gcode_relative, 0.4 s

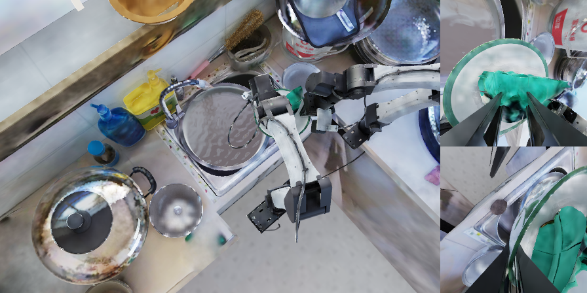R 175 -24 149, 19 34 -92, 52 76 39, 7. L 231 55 187, 7 -49 -87, 8 -87 49, 37. Camera 47 451 1167, 21 -17 -96, -63 -77 0

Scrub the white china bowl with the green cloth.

T1 G91 G1 X0.0 Y0.0 Z0.0 A0.0 B0.0 C0.0 S0.0
T2 G91 G1 X-0.6 Y-1.2 Z0.5 A-0.1 B0.0 C-0.1 S0.0
